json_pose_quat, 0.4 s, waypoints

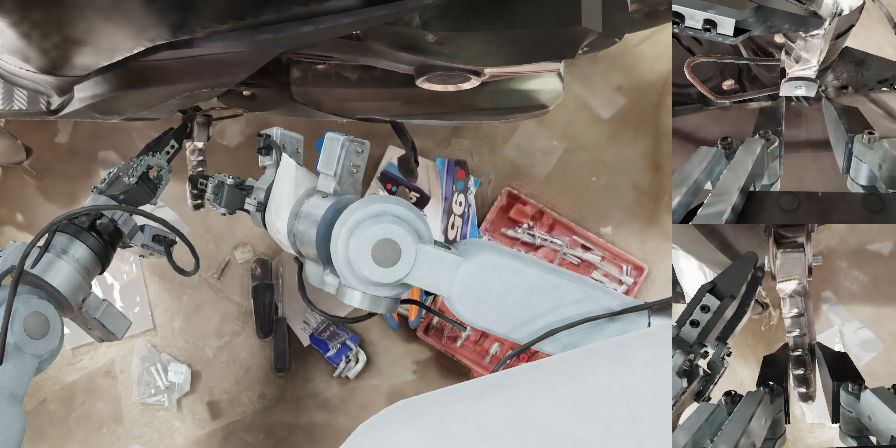R 449 128 279, 58 54 -61, -9 -71 -70, 18. L 504 143 304, 69 -64 -33, 26 65 -72, 25. Camera 101 63 1217, 26 -7 -96, -27 -96 0
{"right": {"position": [0.449, 0.128, 0.279], "rotation": [0.351, -0.884, 0.155, -0.266], "gripper": 0.018}, "left": {"position": [0.504, 0.143, 0.304], "rotation": [0.400, -0.046, 0.815, -0.416], "gripper": 0.025}}

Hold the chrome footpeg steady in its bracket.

{"right": {"rotation": [0.353, -0.883, 0.152, -0.269], "gripper": 0.011}, "left": {"position": [0.503, 0.140, 0.304], "rotation": [0.400, -0.046, 0.815, -0.417], "gripper": 0.000}}
